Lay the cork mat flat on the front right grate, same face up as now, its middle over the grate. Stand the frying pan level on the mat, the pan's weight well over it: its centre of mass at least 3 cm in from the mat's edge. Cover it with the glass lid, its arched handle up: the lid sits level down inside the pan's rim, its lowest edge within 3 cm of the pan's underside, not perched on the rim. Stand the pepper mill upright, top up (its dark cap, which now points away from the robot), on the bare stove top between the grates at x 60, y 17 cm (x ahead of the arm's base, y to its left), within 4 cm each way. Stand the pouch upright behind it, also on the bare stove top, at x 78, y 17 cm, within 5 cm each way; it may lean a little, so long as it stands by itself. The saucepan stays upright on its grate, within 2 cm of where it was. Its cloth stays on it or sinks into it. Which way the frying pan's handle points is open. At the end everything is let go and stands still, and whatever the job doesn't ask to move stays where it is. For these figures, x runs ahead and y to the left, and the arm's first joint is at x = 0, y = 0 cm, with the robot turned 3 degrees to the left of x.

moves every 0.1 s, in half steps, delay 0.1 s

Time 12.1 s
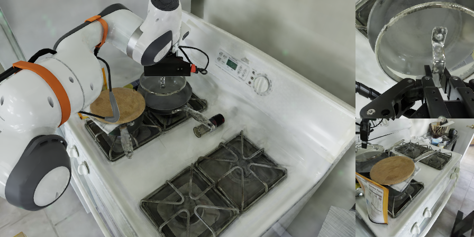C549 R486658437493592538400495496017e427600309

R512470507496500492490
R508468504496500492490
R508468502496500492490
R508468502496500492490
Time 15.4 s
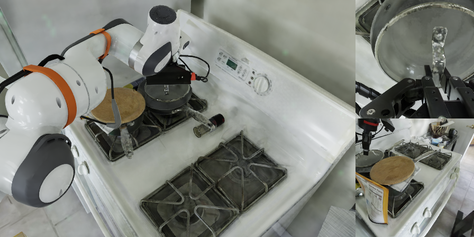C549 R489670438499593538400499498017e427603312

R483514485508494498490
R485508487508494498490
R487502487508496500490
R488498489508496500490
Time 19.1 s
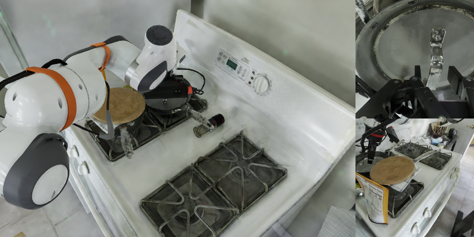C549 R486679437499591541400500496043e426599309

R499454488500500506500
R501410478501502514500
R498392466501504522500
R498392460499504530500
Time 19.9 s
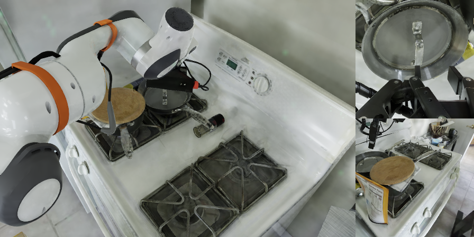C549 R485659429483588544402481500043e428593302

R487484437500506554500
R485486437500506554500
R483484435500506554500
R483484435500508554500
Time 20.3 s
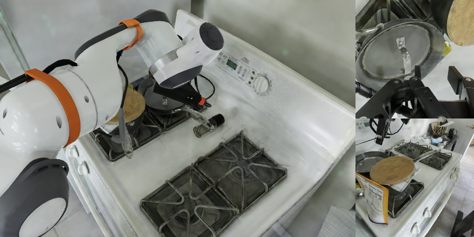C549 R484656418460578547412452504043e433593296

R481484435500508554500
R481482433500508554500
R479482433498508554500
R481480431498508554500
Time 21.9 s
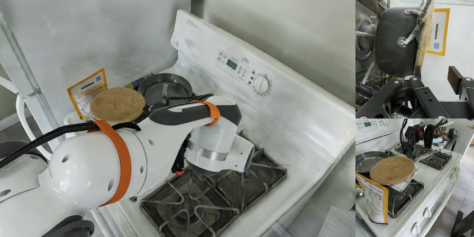C549 R472661392423516561485401507043e445594282

R496514492499498518500
R498512494499498516500
R498514492499498516500
R498512494499496516500
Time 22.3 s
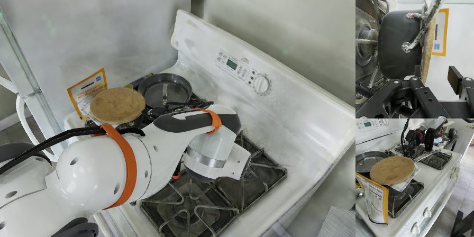C549 R471664391423512562491401508043e447595282

R498508494499496512500
R502504496500496510500
R502500496500496508500
R504496496500496508500
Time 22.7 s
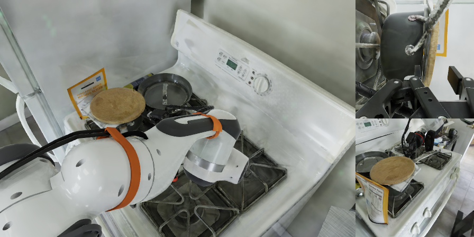C549 R470665391422510562494401508043e447596282

R504496496500496506500
R504498496500496506500
R504498496500496506500
R504498496500496506500
R504498496500496506500
R504498496500496506500
R504498496500496506500
R506500498500496506500
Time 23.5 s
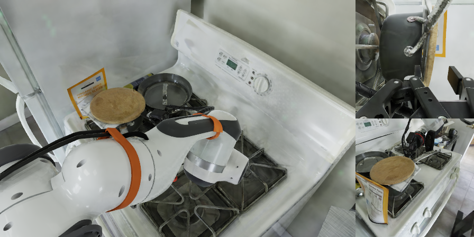C549 R470665390422509562495400507043e448596282

R506500502
R506500504
R506498504
R506496504
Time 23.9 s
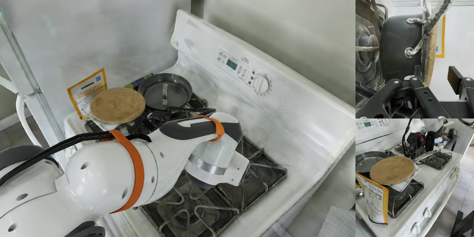C549 R470665390421507561496400507043e449597282

R506498504
R504500502
hold
hold
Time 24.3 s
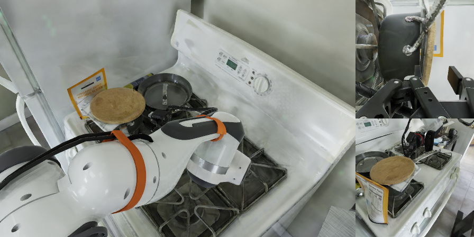C549 R471665390421507561497400506043e449598283

hold
hold
hold
R486506509
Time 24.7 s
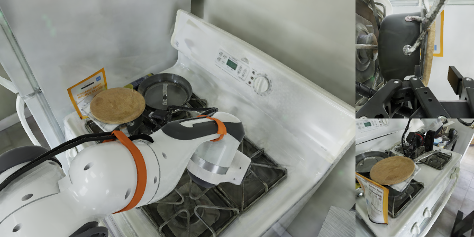C549 R471665390421506561497400507043e449598283

R475508517
R469512523
R475512519
R479514519
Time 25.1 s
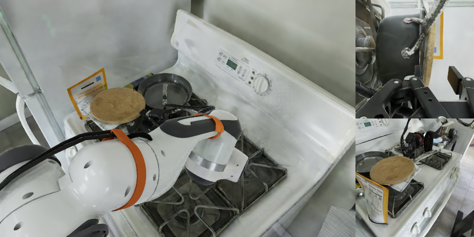C549 R468665392420506559498400507043e449598283

R483512517498506496500
R485512517498506496500
R483512517498506496500
R485510515498506496500
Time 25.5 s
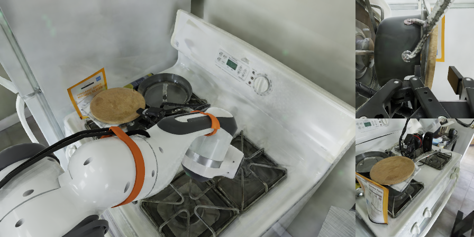C549 R466665394419506558498400507043e449598284

R485510515498508496500
R487508515498508496500
R489508512498508496500
R492506508498508496500
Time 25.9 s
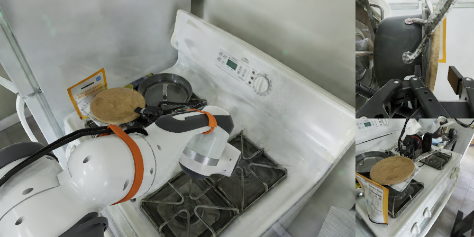C549 R464666395419506558498400507043e448598285

R494506506498508496500
R496506504498508496500
R496504504498508496500
R496504504498506496500
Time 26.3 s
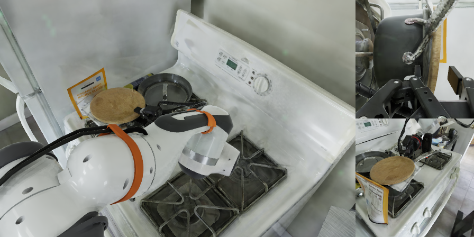C549 R464666396419506559498400507043e448598285

R494502502500506496500
R494502502500504496500
R496502502500504496500
R496500502500504496500
R496500502500504496500
R496500502500504496500
R496500502500504496500
R496500502500504496500
R494500500
R494500500
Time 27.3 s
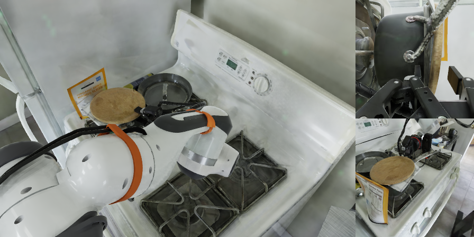C549 R464666396420506560498400508043e448598285

R496500498
R498502498502502496460
R500502498502502498460
R500504498502500498461
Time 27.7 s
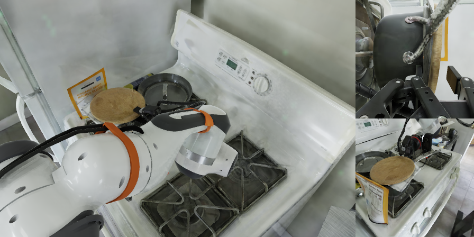C549 R463666396421507561498400508034e447597285

R500502498502500498472
R500502498502500498482
R500504498502500498489
R500504498502500498489
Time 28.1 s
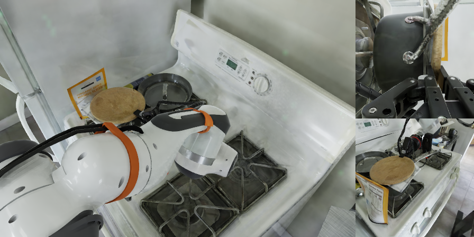C549 R463666396421507561498400508011e447596285

R500504498502500498489
R500504498
R500504498
R500504498
R500504498
R500486496
R500468492
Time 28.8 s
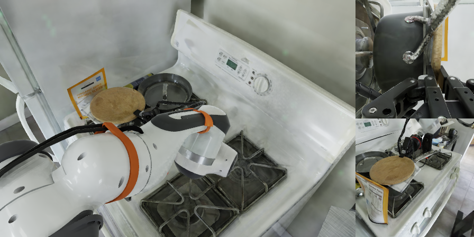C549 R463666396421507561497400508011e447596285

R505446486
R511428480
R527410469
R540394458
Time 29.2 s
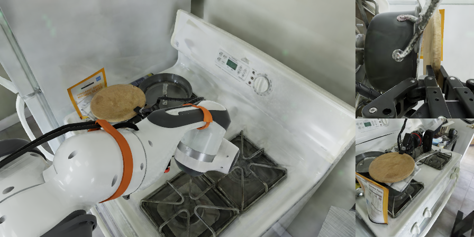C549 R464661396421509561494400506011e445594283

R532416463496498508490
R521442473496498508490
R509470486496496508490
R500484494496496508490
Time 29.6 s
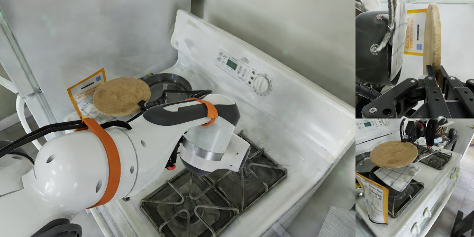C549 R469651392423509563493400506011e443590280

R498488494496494510490
R498488494496494510490
R498488494496494510490
R498488494496494510490
R498488494496494510490
R502490496498496506490
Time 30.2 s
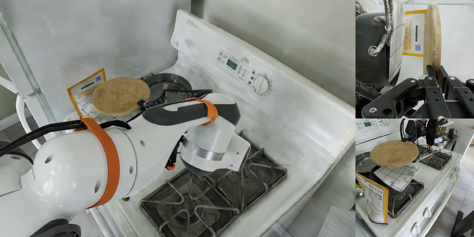C549 R469650391422509562494400506011e442590280

R506494498
R508496500
R508498500
R506500500
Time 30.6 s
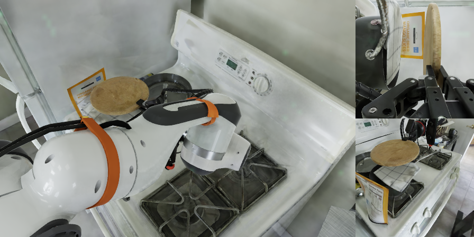C549 R468649391421508561496400507011e442590280

R506500500
R504502500
hold
hold
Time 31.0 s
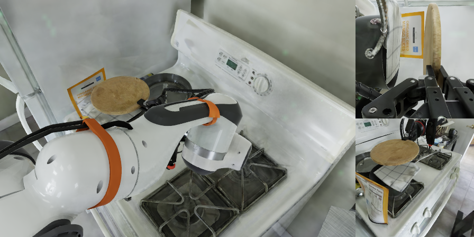C549 R468649391421507561496400507011e443591280

hold
hold
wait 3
R519500477
R538498454
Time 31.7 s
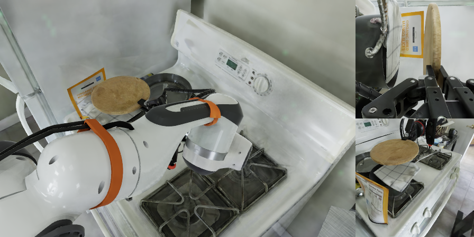C549 R469649391421507561496400507011e444591280

R557496435
R549498444
R551498444
R549500444
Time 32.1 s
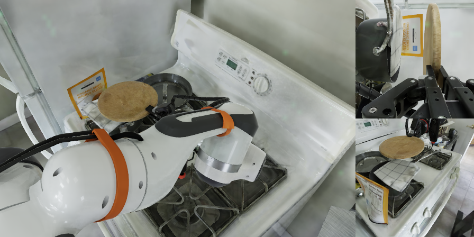C549 R476648382421507561497400507011e446592277

R553500438
R542500452
R546498450
R548498448498498498490
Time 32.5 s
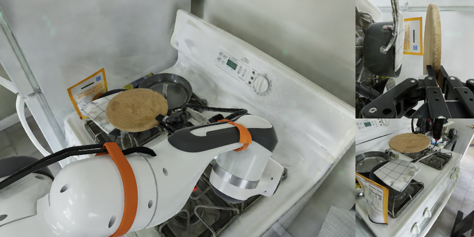C549 R483648374421507561497400507011e448593274

R555498440
R544498454
R548498450
R551498446
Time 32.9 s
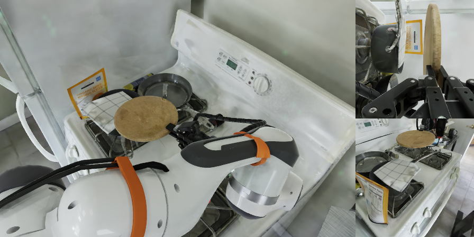C549 R491647364421508561496400508011e452595271

R557498441
R546500454
R548500450500498496490
R552500448
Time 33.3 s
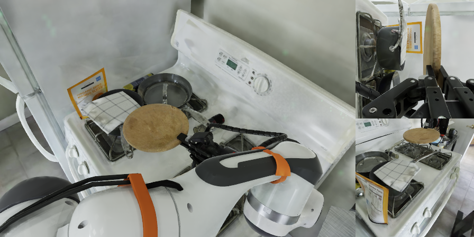C549 R499647355421508561496400508011e455598268

R559498441
R548496454
R550502450
R550508448
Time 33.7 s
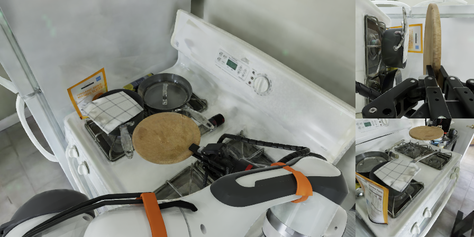C549 R506646346421509561495400508011e459603265

R557512441
R544510458
R540524456500498496490
R538536452500498494490
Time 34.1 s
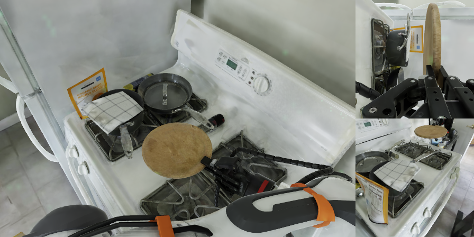C549 R513648337421509561495400508011e463608262

R536542452500498492490
R530554449500498492490
R526566449502496490490
R520574449503496488490
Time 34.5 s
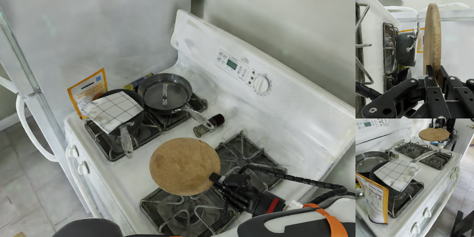C549 R518654328421511561495401511011e467614259

R513554469505496488490
R511558474506496490490
R511566476507496488490
R509566476505496488490
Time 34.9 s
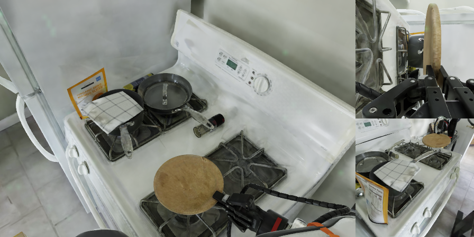C549 R520663322421513560493401512011e469619258

R509572484504498490490
R508570492506498492490
R508564498506500492490
R510548504506500492490
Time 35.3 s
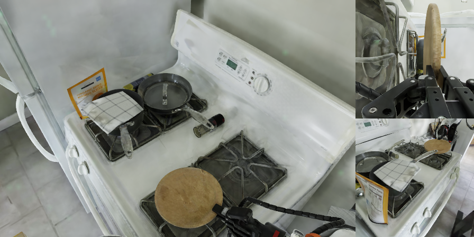C549 R520673318420514559492401512011e471624257

R510542506504500490490
R510536508505500488490
R510528508505500488490
R510524510503502488514
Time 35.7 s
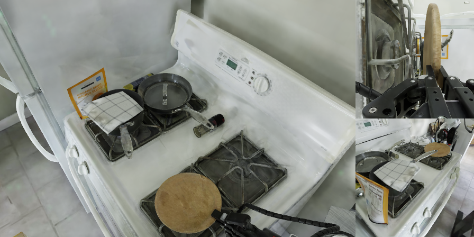C549 R520679317420512559493401511011e472628257

R509522512503502488500
R507524512499502484516
R507526512495500478506
R503528514489500471515
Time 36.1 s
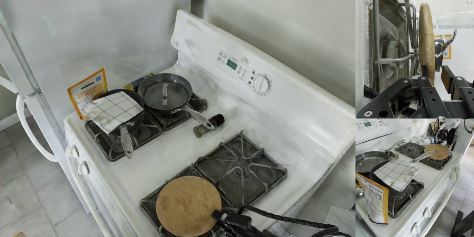C549 R521682317420514559491401512026e472629257

R501524514487500469513
R497520514485500467524
R493516512485500467514
R490510508491500474513
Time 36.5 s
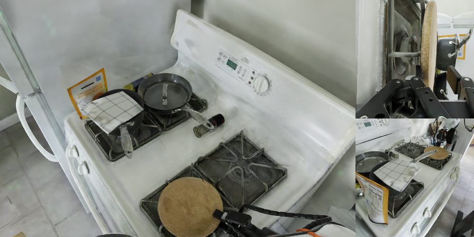C549 R522686318422526557481404519044e471626259

R490506506495500482500
R490506504499500486500
R492508504501500488500
R494510504502500490500
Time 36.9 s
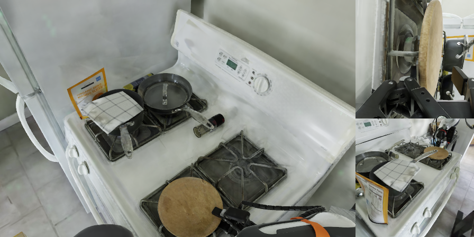C549 R522686319423532556476405522053e470621260

R494508506502500490500
R496508506502500490500
R496506506503500488500
R496506506503500488500
R496506506503500488500
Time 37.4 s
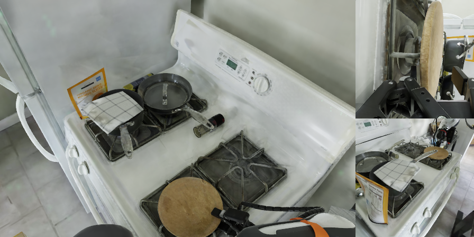C549 R521686318423532556476405522053e470621260

R496506506500500490500
R496506506500500490500
R496504506500502490500
R496504506500502490500
R496504506502502490500
R496504508502500490500
R496504508502500490500
